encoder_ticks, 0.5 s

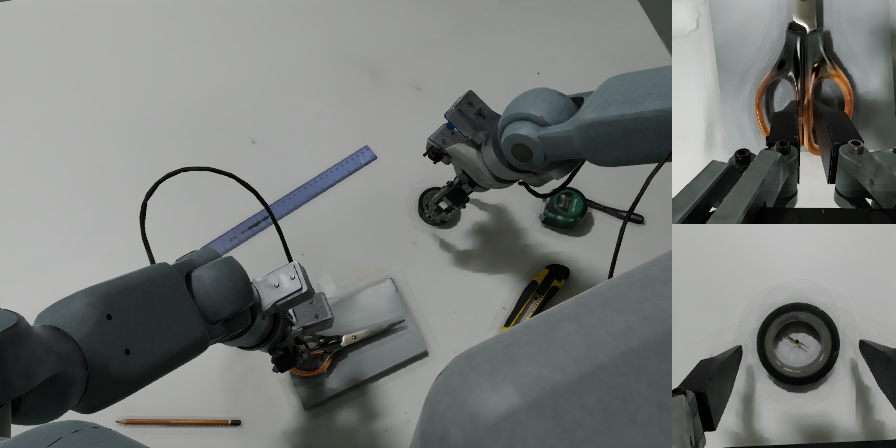R joints -19 52 -61 67 79 -27 12, 494 -204 36, 31 15 -94, 42 -91 0, 78. L joints 5 -59 87 -72 -32 15 25, 367 79 33, -3 -35 -94, -100 9 0, 12. Camera 2 215 1124, 42 -21 -88, -44 -90 0
1837,2643,1355,2810,2943,1738,2185,78,2107,1375,3036,1234,1683,2215,2332,12

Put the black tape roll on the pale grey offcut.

1846,2663,1324,2778,2953,1755,2174,45,2116,1367,3036,1250,1684,2208,2330,0
